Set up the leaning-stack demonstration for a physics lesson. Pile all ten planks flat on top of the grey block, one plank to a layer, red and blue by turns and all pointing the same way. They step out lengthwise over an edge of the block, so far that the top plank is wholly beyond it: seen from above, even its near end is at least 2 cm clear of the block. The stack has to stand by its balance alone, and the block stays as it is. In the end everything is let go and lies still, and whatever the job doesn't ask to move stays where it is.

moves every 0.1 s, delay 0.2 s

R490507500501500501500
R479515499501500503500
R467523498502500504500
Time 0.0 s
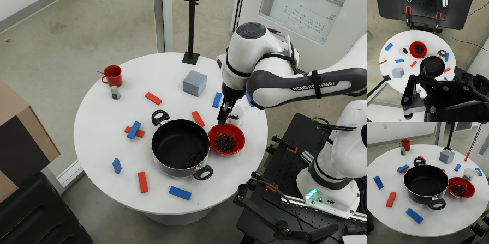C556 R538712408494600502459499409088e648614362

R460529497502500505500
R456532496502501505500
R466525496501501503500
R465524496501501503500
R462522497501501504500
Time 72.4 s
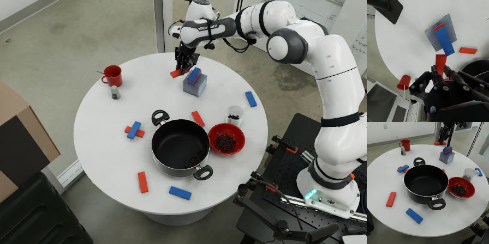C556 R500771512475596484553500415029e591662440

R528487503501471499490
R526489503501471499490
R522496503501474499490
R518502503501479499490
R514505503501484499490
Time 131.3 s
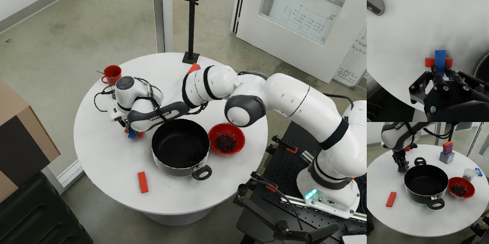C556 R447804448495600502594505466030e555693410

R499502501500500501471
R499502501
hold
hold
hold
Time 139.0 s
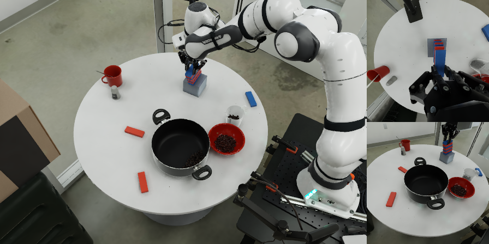C556 R512765507495600503587506452029e590646430

hold
hold
hold
hold
hold
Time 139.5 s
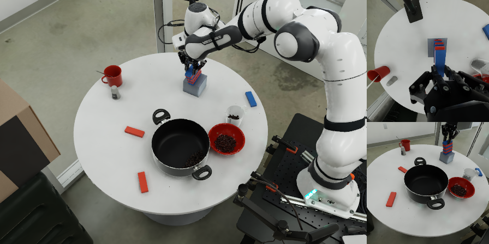C556 R512766507494600503587507451029e590646431

R501500500500500500535
R501500500500500500535
R501499501500500500535
R501499501500500499526
R501499501500500499516
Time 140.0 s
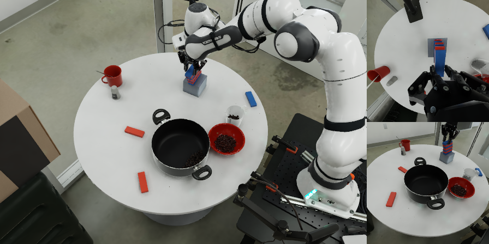C556 R512766507494600503587507451042e590646431

R501499500500500500507
hold
hold
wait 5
R500487499500500500510
R499475499500500500510
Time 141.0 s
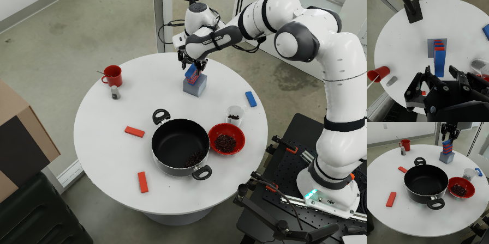C556 R512766507494600503587507451064e591646430

R493464492500502500522
R487458484499505499514
R480471475498512499512
R476486469497519498500
R471503464496523498500
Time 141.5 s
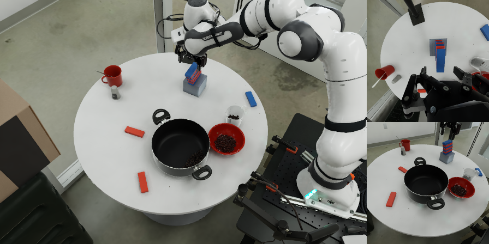C556 R509757507493600505585508449087e591643428

R469513462496524498500
R475514471497519499500
R474517472497519499500
R473518473497521499500
R476516478497518500500
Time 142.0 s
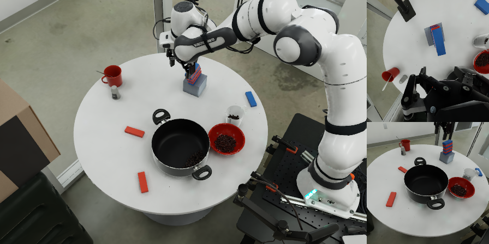C556 R500756496495600505571507430088e587642424

R471516476497519500500
R467516476497520500500
R469514481498518500500
R466516479498519500500
R464518476498520500500
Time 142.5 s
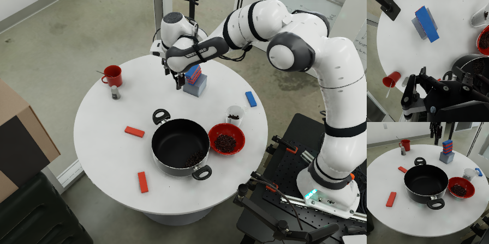C556 R491761485497600504551505414088e581644420

R469516480498517500500
R467517478497518500500
R465517477497520500500
R469515481497518499500
R467517478497519499500
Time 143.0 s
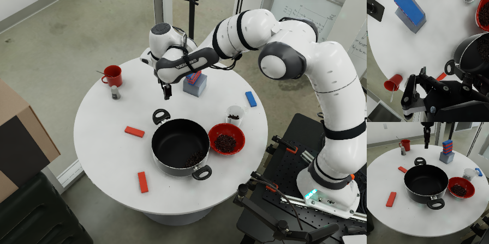C556 R481766475497600504530505405088e574648417

R465518475497520499500
R469516479498517499500
R467517476498518498500
R465518474497520498500
R470516479497517498500
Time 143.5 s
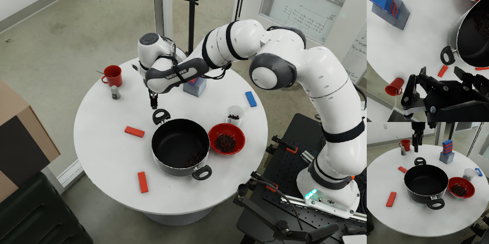C556 R472770467497600503509503400088e568653414

R470518479497519499500
R471520480497522499500
R471525479497524499500
R471530478498523498500
R473538480498516498500
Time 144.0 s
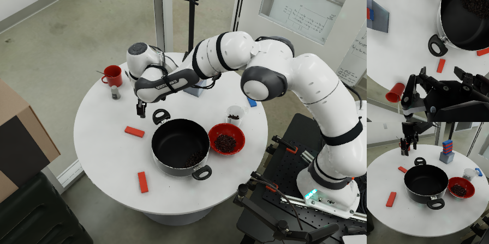C556 R462775458498600502482501402088e562661410

R475545482498509498500
R477550485498504499500
R483540490
R487539495
R489534497
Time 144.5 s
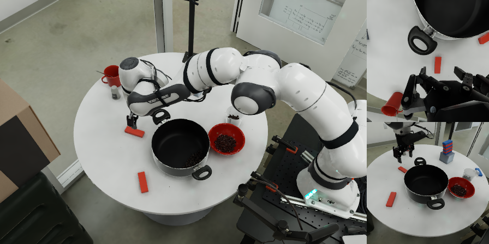C556 R455787451499600501466500406088e556672408

R490532498
R490530497
R491527497
R491521497
R491518496
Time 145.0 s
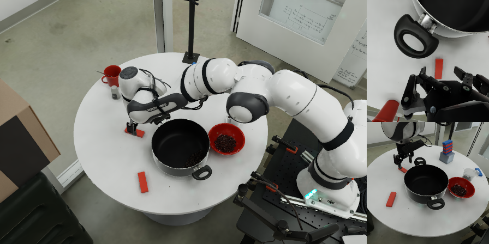C556 R454798451500600500465500406088e554682408

R492515496
R492515496
R493516496
R493516496
R494516495
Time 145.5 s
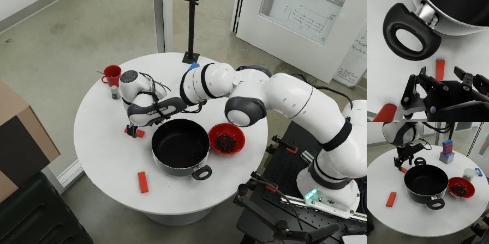C556 R454802451500600500465500406088e554687408

R494513495
R494509495
R494507495
R494505496
R495505495
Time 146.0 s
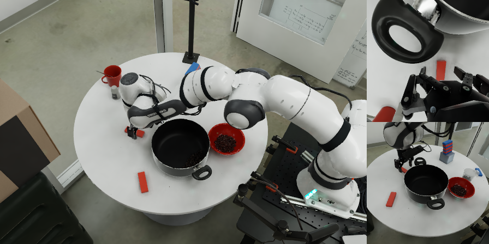C556 R453805451500600500465500406088e554690408

R495506495
R497506496
R498505497
R500502499
hold
